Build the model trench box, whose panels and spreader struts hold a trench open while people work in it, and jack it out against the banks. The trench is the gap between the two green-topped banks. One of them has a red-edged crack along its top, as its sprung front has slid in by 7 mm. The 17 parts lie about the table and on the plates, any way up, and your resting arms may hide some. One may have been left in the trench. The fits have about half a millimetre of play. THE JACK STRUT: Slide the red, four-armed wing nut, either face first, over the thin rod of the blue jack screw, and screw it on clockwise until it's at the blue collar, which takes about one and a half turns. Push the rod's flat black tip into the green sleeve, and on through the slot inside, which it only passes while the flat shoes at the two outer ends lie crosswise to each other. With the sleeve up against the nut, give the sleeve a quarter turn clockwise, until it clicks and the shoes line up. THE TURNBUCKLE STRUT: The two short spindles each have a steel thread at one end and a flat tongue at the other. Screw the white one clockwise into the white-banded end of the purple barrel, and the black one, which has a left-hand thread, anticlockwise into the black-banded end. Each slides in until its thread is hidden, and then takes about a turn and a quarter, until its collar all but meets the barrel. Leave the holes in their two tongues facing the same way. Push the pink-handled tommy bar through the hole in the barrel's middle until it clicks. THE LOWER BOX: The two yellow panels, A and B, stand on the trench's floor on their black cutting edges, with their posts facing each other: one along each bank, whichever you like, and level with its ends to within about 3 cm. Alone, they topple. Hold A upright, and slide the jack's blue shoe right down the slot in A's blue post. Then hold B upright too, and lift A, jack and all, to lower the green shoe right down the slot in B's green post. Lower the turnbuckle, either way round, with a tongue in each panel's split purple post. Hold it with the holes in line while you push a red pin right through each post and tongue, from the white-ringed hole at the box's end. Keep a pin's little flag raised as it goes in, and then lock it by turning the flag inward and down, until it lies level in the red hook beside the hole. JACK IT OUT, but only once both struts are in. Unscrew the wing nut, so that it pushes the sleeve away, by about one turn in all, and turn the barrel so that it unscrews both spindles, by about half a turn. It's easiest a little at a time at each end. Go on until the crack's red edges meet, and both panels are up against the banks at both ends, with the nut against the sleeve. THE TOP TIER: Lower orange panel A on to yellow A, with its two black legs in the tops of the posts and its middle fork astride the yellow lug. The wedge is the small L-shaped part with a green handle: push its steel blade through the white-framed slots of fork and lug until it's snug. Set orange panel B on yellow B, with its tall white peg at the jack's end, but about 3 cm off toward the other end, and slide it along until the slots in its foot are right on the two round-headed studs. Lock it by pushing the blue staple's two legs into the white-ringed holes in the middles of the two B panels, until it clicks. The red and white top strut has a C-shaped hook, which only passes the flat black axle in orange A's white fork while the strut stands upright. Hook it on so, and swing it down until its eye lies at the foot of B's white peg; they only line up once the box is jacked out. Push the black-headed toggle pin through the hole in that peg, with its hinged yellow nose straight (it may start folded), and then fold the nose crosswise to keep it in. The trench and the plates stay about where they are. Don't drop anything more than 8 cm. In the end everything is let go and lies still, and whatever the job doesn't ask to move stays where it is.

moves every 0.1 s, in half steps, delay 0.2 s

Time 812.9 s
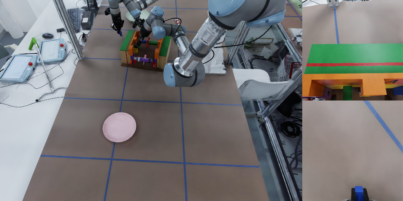C555 R431743603500600500568500573015 L473727543451587512521499598080

L496508500
L498506500500500500460
L498502500500500500460
L500500502500500500460
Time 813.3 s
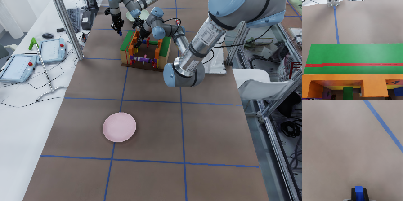C555 R431743603500600500568500573015 L472728543451587512521499598080

L500500502
L500500502502500500460
L498502498500500500460
L498502498500500500460
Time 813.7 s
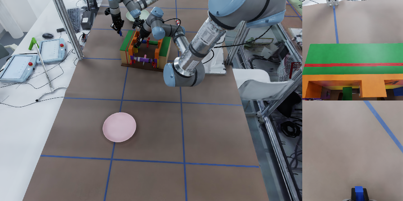C555 R431743603500600500568500573015 L472728544451587512521498598058

L498502496500500500460
L498502496500500500460
L498502496
L498502496
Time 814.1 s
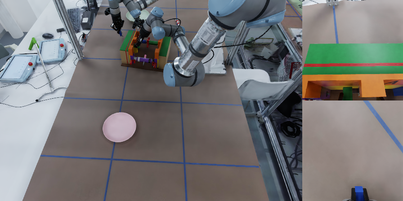C555 R431743603500600500568500573015 L472728544452587512521498598057

L498502496
L498502496
L498502496
L498500496496500500490
L498500496494500502490
L498500496492500502490
L498500496494498502490
L498500496
L498502496
L498502496
